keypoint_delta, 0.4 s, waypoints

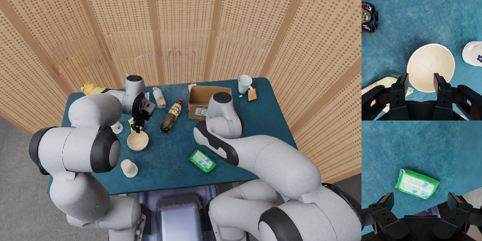R 132 921 415, -3 100 -8, 94 0 -35, 85. L -243 986 528, -9 97 -23, -32 -25 -91, 40. Camera 1120, -1 86 50, 100 2 0

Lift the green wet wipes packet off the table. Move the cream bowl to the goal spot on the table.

R449573498525500410520498568 L511525528485493491496501495
